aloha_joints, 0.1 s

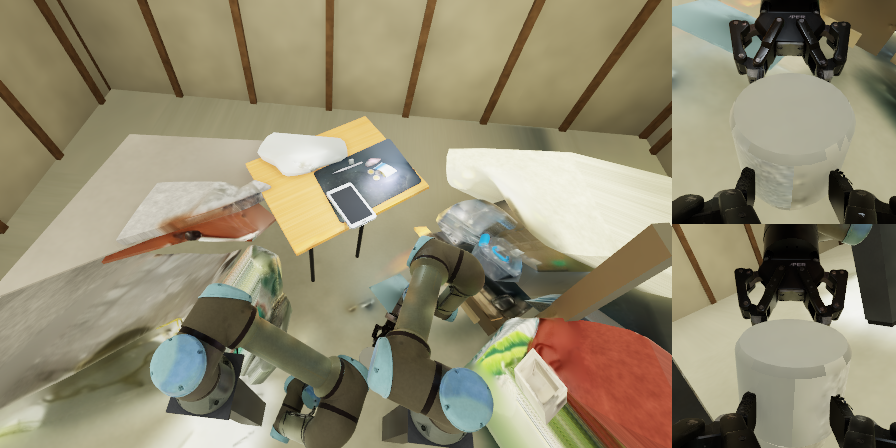R joints 71 17 67 -105 -81 25, 272 -208 220, -82 45 -34, 56 76 -33, 55. L joints -16 34 81 -243 -50 116, 192 -148 224, 49 -62 -61, -55 -76 34, 55. Camera -139 -29 1760, 56 4 -83, 11 -99 3
[-0.272, 0.597, 1.410, -4.233, -0.878, 2.018, 0.63, 1.246, 0.302, 1.174, -1.836, -1.414, 0.443, 0.63]

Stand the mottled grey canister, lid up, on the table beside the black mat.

[-0.199, 0.567, 1.426, -4.412, -0.890, 2.039, 0.62, 1.268, 0.231, 1.165, -1.681, -1.445, 0.585, 0.63]
